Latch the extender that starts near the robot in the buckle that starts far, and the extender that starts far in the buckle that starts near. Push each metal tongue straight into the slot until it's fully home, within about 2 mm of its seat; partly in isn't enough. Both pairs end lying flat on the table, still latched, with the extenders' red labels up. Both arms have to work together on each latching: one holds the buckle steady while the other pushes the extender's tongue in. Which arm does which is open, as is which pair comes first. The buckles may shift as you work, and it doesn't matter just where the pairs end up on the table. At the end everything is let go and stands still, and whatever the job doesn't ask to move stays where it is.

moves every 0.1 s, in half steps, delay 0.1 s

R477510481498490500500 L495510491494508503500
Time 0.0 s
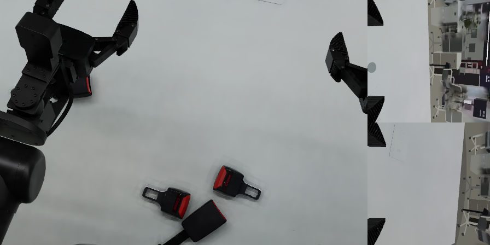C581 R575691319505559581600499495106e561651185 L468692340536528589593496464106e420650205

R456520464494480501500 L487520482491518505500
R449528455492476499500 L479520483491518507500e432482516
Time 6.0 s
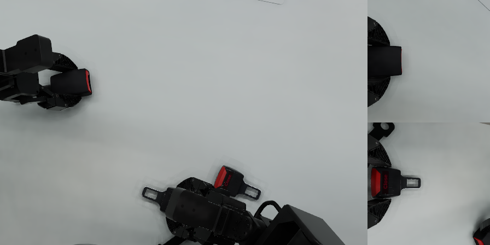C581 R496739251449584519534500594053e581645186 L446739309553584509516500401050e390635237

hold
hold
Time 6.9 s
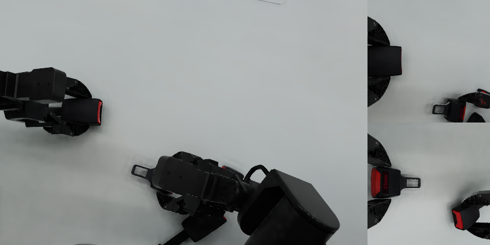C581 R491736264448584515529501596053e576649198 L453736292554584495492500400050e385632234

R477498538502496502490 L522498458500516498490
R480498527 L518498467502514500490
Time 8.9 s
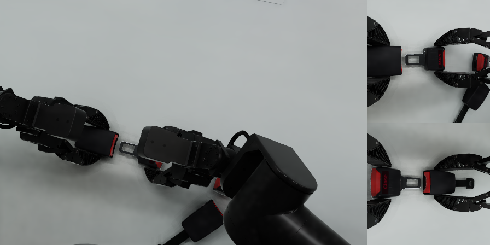C581 R485739274447584514525500597053e570650207 L459739280553584486474500403050e386633233

hold
R494500499
R488500500
R480500503
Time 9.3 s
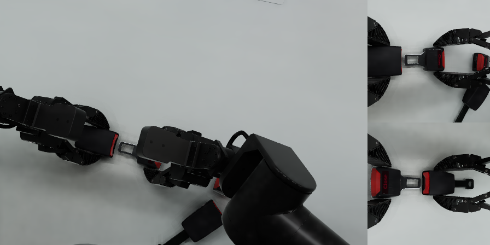C581 R484738274447584514525500597053e569651208 L459739280553584486474500403050e386633233

R479502507
R479500507
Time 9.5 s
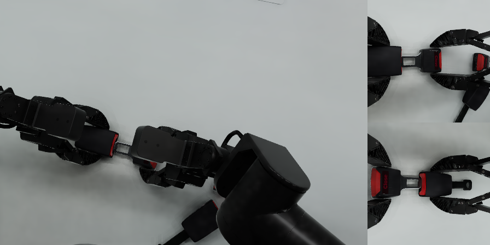C581 R481738274447584514525500597053e567651208 L459739280553584486474500403050e386633233

R485500506
R487502506
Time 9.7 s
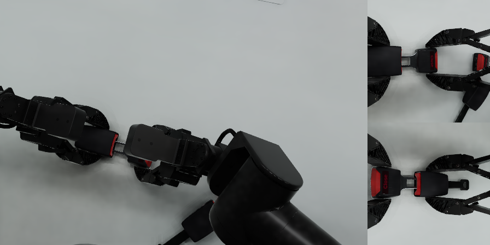C581 R480738275447584514525500597053e566651209 L459739280553584486474500403050e386633233

R488502504
R490500503
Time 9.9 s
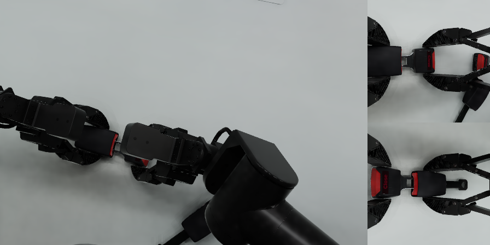C581 R479739275447584514525500597053e565651210 L459739280553584486474500403050e386633233

R488500504e498498516
R484500504e497498519
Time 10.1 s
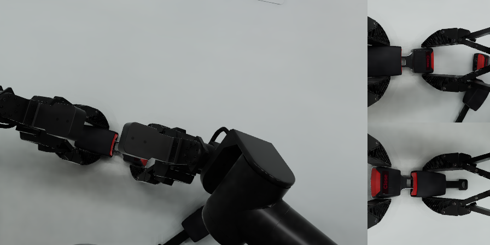C581 R478739275448584514526500597053e564651211 L459739281552584486475500403050e386633233

R482498505 L504500497
R484498502 L505500495
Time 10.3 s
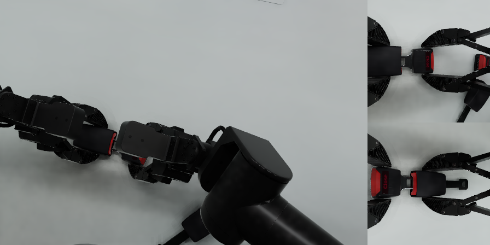C581 R477739276448584514525500597053e564651212 L458739281552584487475500403050e386633234

R482498503 L505500495
R484500502 L503500495
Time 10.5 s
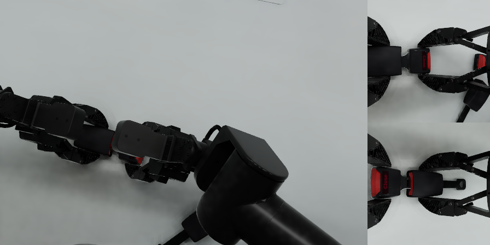C581 R475739276447584514525500597053e563651213 L459739281553584486474500403050e386633233

R486500504 L500500498
R492500501 L498500500
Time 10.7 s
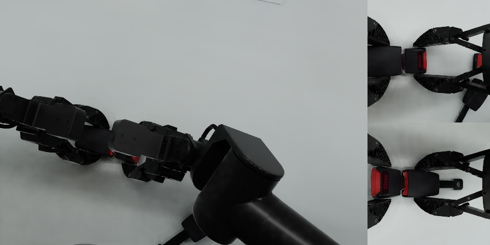C581 R474739277447584514525500597053e562651213 L459739281552584486474500403050e386633233

R496498501e503498510
Re503498510
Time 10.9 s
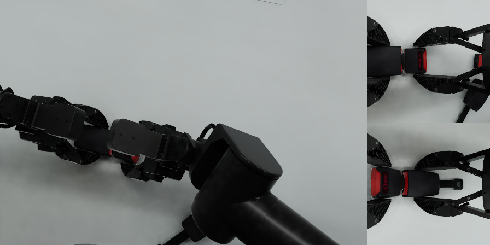C581 R474739277448584514525500597053e562651214 L459739281552584487475500403050e386633233

L504500497
hold
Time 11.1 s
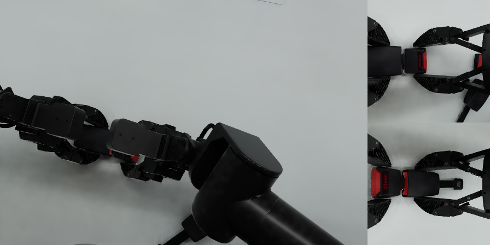C581 R474739277448584514525500597053e562651214 L459739281552584487475500403050e386633233

hold
hold
R498500500500500500520 L502502498500500500522
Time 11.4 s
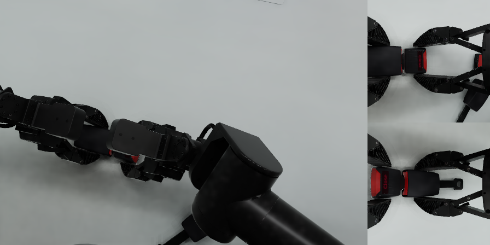C581 R474739277448584514525500597053e562651214 L459739281552584487475500403050e386633233

R496500501500500500520 L502502498500500500522
R498500500500500500518 L500502500498500500520
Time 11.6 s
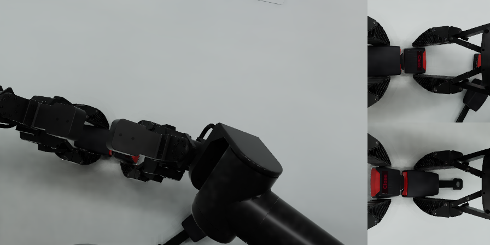C581 R473739276447584514525500597064e562651214 L461739280553583486474500403064e386633233

R504504501500500500508 L489504506500498502508
R504504501 L491504505
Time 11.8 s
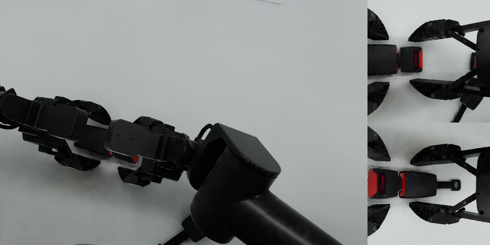C581 R472738277447583514524500597072e562651214 L460739280553583486474500403071e387633233

R506504501 L492502501
R506502501 L494502503
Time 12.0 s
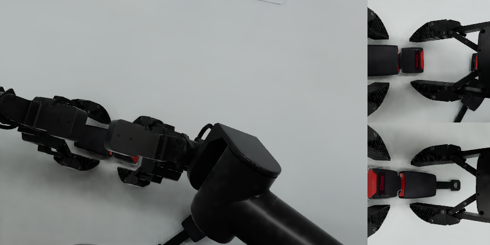C581 R473739277447584514525500597072e562651214 L460739280553584486474500403071e386633233

R504502501 L496502503
hold
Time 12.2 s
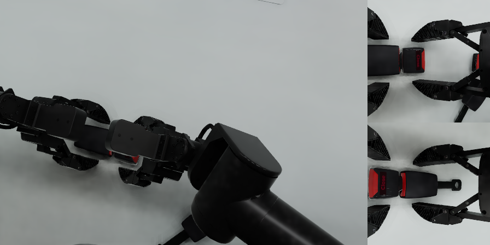C581 R473739277447584514525500597072e562651214 L459739280553584486475500403071e386633233

hold
hold
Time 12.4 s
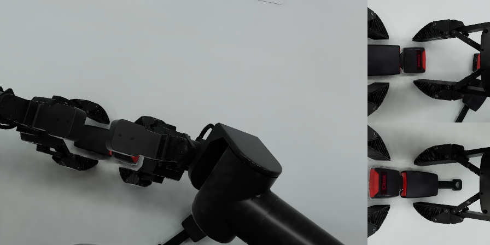C581 R474739277447584514525500597072e563651214 L459739280553584486475500403071e386633233

hold
R507472493500496498500 L502484500
R514444484497490496500 L504470499
R526442472499478492500 L511460494497502496500
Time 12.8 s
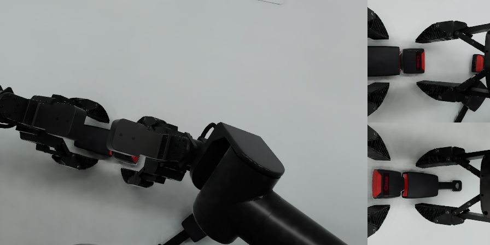C581 R475734275448585511522501598072e566650215 L459736281553584487475501403071e385632233

R539454462500470488500 L519454491497504492500
R546474457500468486500 L529458490496504488500
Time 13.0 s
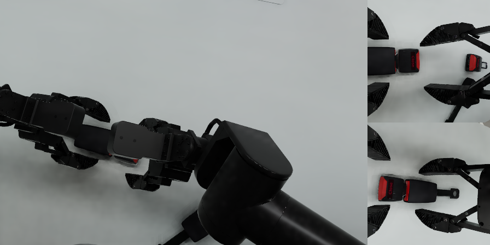C581 R479729271451587505512501599072e571648217 L461732280555582485474500404071e384631233

R544484455500466486500 L536466485496504484500
R548494455502466486500 L544478482495506482500
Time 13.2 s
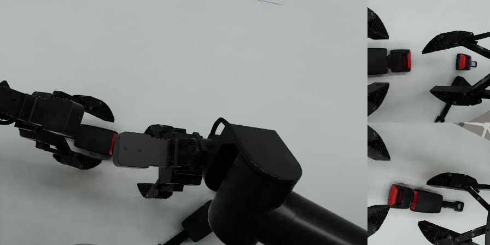C581 R484727267455589499499501600072e576646220 L465728279559579483472500404071e384630233

R548498457502468486500 L548486481494506483500
R548500453502468486508 L548494483494504483500
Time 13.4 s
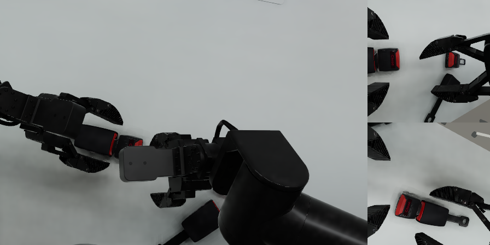C581 R489727262460592495488500599072e580643222 L470726277563575480470500405071e385632233

R546500453504466487508 L548498483494504483500
R546502453504466487506 L548502483494506483500
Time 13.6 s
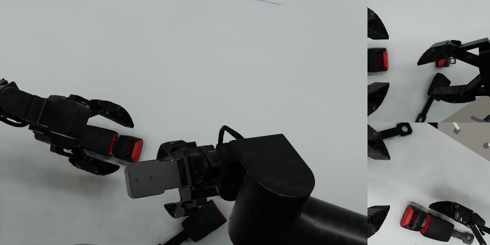C581 R494727258465593492476499597077e584641223 L475726275568570478469500405071e388634233

R548504453502468488500 L548502485493506481500
R526502470501480492500 L529502490496502488500
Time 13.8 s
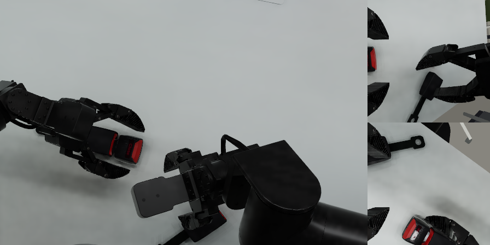C581 R499727253470595489465500594079e587639225 L480726274572564474466500406071e391637234

R525504474503482493500 L523502491497502492500
R528502472503480493500 L529500490495504491500
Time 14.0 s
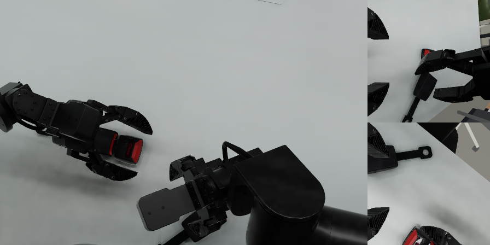C581 R501727252473596489460499591079e589637225 L482726273573563474466501406071e393639234

R532504467501480492500 L533500489494504489500
R516502482501488496500 L518500495497502492500
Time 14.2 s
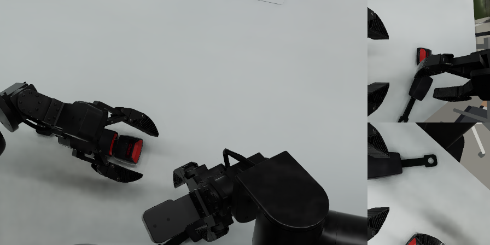C581 R504727249477596488453500588079e590636226 L485726272576559471464500407071e395640235

R512504484501490496500 L511498494
R516504484503490495500 L513496494497502496500
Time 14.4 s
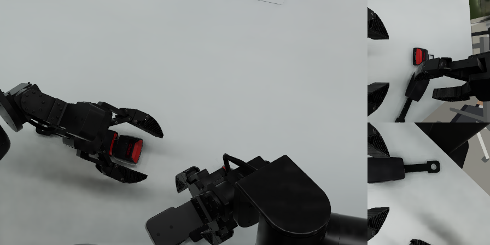C581 R505728248478597488451500587079e591635226 L486726272576558471464500407071e396641235

R516504482501490496500 L515494492497502494500
R514504482500492498500 L511496494497500494500
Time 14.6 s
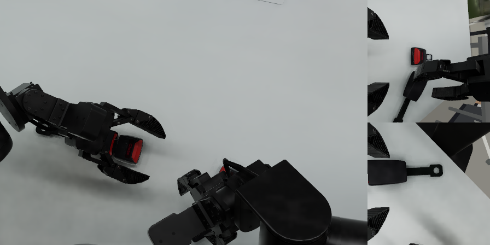C581 R507728246480597488448500585079e592635226 L488725271577556470463500407071e397641235

R510504486502492498500 L509496495
R512504486501492496500 L511496494499502496500
